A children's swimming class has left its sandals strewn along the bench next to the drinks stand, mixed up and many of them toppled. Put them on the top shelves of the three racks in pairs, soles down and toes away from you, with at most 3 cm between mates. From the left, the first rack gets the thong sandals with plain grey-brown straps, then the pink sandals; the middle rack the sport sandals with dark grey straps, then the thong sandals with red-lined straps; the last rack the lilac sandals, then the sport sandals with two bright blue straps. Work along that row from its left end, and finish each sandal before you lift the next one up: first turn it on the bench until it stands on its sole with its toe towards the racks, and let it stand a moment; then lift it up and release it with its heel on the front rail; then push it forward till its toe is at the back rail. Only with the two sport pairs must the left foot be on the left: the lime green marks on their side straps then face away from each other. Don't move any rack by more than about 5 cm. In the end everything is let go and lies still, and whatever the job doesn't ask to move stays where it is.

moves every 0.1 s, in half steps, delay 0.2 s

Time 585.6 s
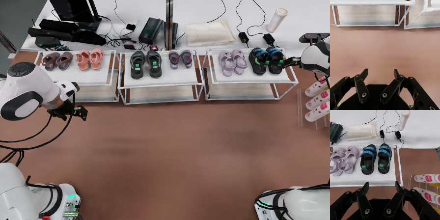C562 R662677404499591541600500502086e638586267 L396690338501600500600499500083e335590239

R500504504
R500504504
R500504504
R498504504
R498502504
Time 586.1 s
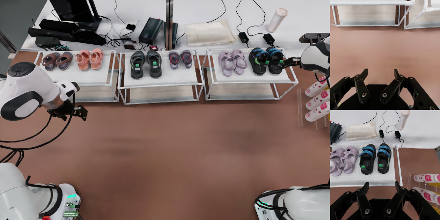C562 R662678404500591541600500501086e638586267 L396690338501600500600499500083e335590239

hold
hold
hold
hold
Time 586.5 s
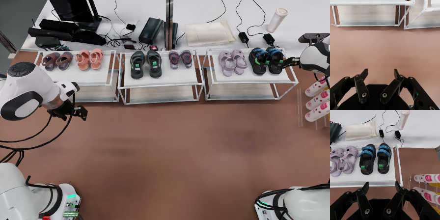C562 R662678405500591541600500501086e638586268 L396690338501600500600499500083e335590239

hold
hold
hold
hold
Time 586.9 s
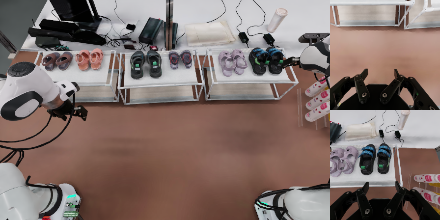C562 R662678405500591541600500501086e638586268 L396690338501600500600499500083e335590239

hold
hold
hold
hold
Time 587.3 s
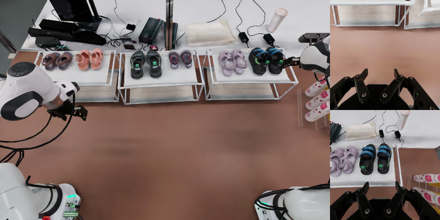C562 R662678405500591541600500501086e638586268 L396690338501600500600499500083e335590239

hold
hold
hold
hold
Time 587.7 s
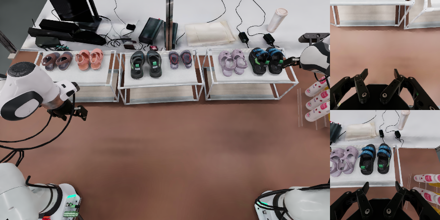C562 R662678405500591541600500501086e638586268 L396690338501600500600499500083e335590239

done
